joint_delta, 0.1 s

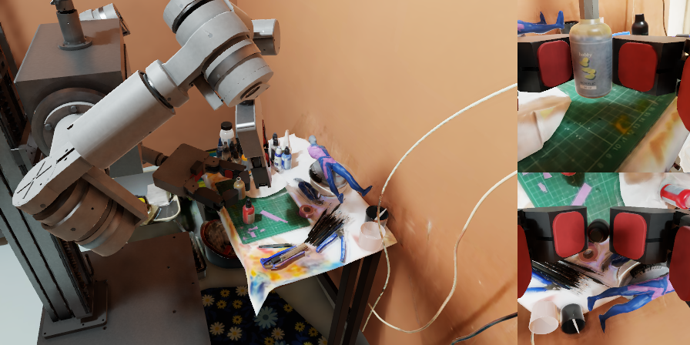R joints 33 93 140 79 -52 46 -102, 405 -36 178, 24 21 -95, 24 93 27, 2. L joints 73 58 17 -91 96 61 -119, 355 14 64, 73 -67 -8, -68 -72 -17, 3. Camera 139 -895 884, 22 75 -62, 96 -27 0

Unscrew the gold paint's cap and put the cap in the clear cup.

R496489475480515495546498 L475501515528515486401497
